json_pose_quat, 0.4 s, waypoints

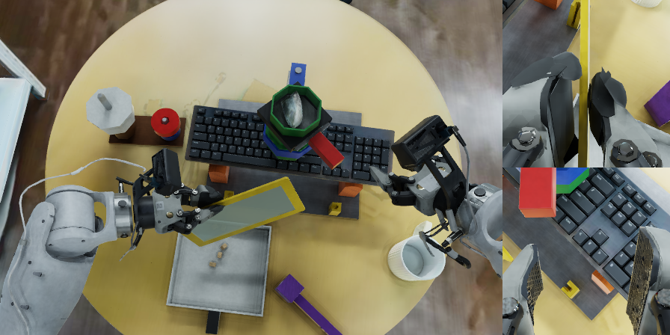R 462 -157 314, 56 60 -58, 73 -68 0, 49. L 373 109 206, 32 -91 -26, -89 -38 25, 4. Camera 221 22 918, 31 5 -95, 16 -99 0
{"right": {"position": [0.462, -0.157, 0.314], "rotation": [0.184, -0.814, -0.354, -0.422], "gripper": 0.049}, "left": {"position": [0.373, 0.109, 0.206], "rotation": [0.415, 0.699, -0.373, 0.447], "gripper": 0.004}}

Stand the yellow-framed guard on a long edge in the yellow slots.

{"right": {"gripper": 0.050}, "left": {"position": [0.434, 0.021, 0.212], "rotation": [0.353, 0.636, -0.577, 0.371], "gripper": 0.000}}
